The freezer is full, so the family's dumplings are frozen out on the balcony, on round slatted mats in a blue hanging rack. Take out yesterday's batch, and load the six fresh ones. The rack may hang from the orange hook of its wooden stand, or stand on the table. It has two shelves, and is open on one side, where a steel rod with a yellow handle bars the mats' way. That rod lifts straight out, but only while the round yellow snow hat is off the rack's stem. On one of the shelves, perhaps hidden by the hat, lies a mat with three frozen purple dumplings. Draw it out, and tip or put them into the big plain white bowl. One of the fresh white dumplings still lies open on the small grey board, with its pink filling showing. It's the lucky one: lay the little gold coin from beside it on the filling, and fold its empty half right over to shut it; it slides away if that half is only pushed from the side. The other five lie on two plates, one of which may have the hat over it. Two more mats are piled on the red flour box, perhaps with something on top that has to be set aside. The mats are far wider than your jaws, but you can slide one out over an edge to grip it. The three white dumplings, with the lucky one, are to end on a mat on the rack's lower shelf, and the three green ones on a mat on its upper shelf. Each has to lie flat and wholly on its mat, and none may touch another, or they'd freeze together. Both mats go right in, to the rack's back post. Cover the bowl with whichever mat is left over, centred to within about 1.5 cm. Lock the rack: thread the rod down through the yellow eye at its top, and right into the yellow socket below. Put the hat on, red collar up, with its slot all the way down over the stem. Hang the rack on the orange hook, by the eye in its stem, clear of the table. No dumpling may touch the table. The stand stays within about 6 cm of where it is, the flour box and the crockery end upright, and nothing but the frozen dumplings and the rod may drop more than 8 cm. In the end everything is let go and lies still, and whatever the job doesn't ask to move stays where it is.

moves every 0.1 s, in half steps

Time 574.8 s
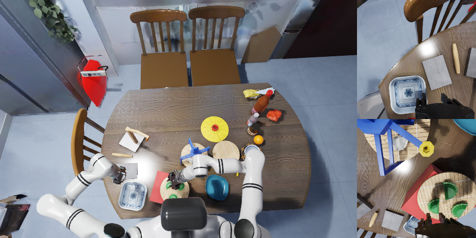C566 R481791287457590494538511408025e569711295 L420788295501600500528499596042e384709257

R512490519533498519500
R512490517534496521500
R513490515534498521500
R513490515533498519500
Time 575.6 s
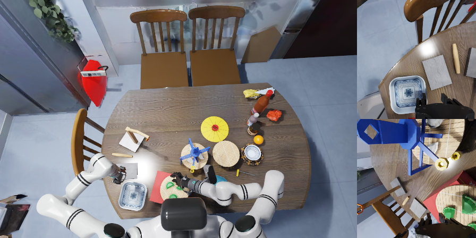C566 R486785294432565534530566431025e594729271 L420788295501600500528499596042e384709257

R521492500531502519500
R527494493533502517500
R534496481532504515500
R540498474532504515500
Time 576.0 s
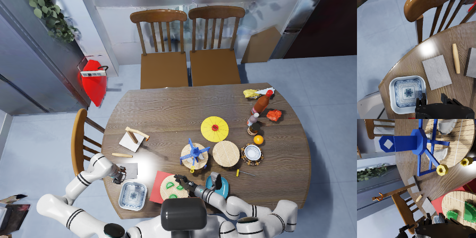C566 R490783293426548547521583449025e603736246 L420788295501600500528499596042e384709257

R546502462532506515500
R552502454533508512500e424492247
R551506444529510512500
R550502446528510514500
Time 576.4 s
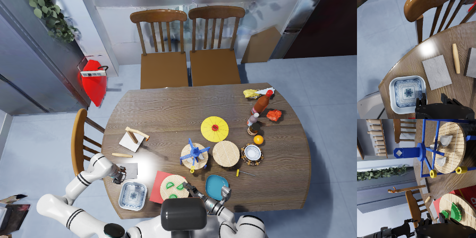C566 R502783283424525560512596475025e589735197 L420788295501600500528499596042e384709257

R531500465516508512500
R527504466516508512500
R533512453526506510500
R528514464518508511500
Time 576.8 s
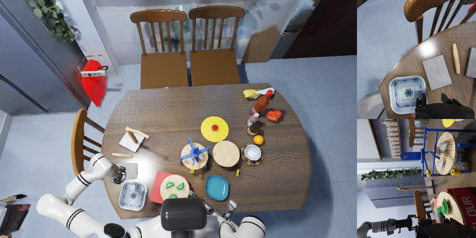C566 R509786274426511566505599490025e575736188 L420788295501600500528499596042e384709257

R509522470514506510500
R503542463515504508500
R500544466513504506500
R498518486508502506500
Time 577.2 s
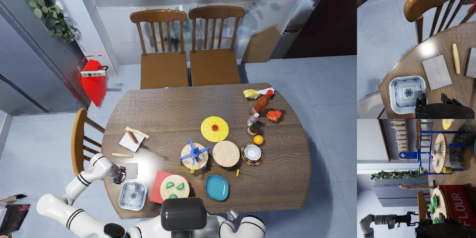C566 R510794267427502569501600499025e569743193 L420788295501600500528499596042e384709257

R492516494
R489526493
R487526492
R489520493
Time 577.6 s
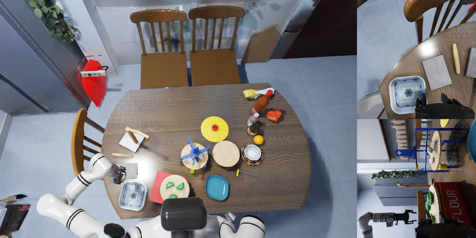C566 R508799265427501569501600499025e567747197 L420788295501600500528499596042e384709257

R492516494
R493512498
R495510497
R495510497
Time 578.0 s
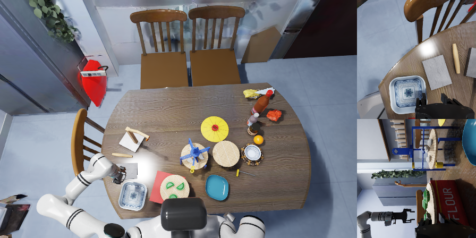C566 R507802264427501569500600500025e566749200 L420788295501600500528499596042e384709257

R495510497
R495510497
R496506499
Re508504510
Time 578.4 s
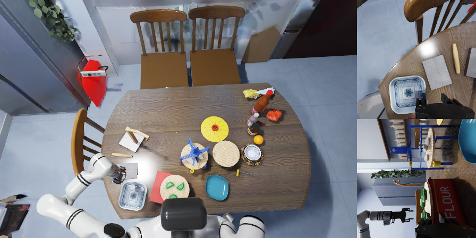C566 R506803263427500569500600500025e565751202 L420788295501600500528499596042e384709257

Re508502506
R504502501
hold
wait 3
R489500510
